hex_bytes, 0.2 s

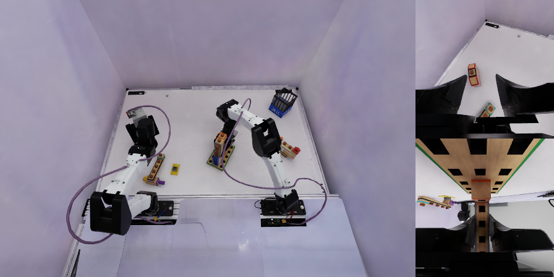R 42 869 430, -27 79 -55, 88 -3 -47, 31. L -333 771 515, -49 33 81, 86 6 50, 71. Camera 953, -2 86 51, 100 2 0

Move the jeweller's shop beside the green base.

7FD8007FD80980F7F8FFF76479786088F83779522A
